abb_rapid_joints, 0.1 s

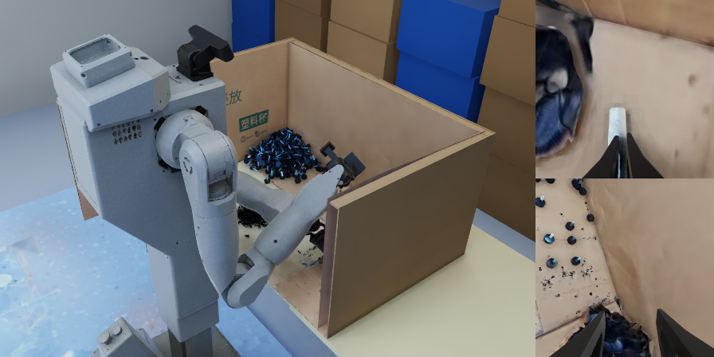R joints 0 -6 -6 127 49 -9 74, 541 -177 301, 73 47 -50, 66 -30 68, 40. L joints 33 8 -79 -84 28 41 -8, 443 -308 21, 40 -60 -70, -91 -37 -20, 6. Camera -571 -1246 1305, 49 67 -56, 81 -59 0
T_ROB_R: MoveAbsJ [-0.1,-6.0,-6.0,126.6,49.3,-9.2,74.0], vmax, fine, tool0;
T_ROB_R: g_MoveTo 39.6;
T_ROB_L: MoveAbsJ [32.6,7.7,-78.7,-83.7,27.6,40.9,-8.3], vmax, fine, tool0;
T_ROB_L: g_MoveTo 6.2;

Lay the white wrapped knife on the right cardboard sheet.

T_ROB_R: g_MoveTo 40.4;
T_ROB_L: MoveAbsJ [32.6,7.7,-79.7,-83.0,28.4,39.7,-8.9], vmax, fine, tool0;
T_ROB_L: g_MoveTo 1.4;
